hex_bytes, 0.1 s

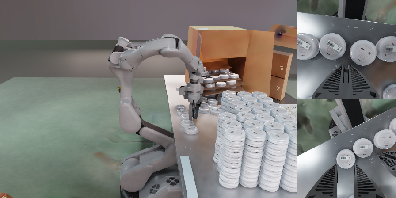R 291 694 1559, 1 100 0, 46 -1 89, 52. L 342 762 1708, 0 100 1, -11 -1 99, 15. Base. Camera 809, 0 34 94, 100 0 0

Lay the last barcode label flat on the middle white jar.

8008008008008008008D27D58037748087EB7FFDBC800800800
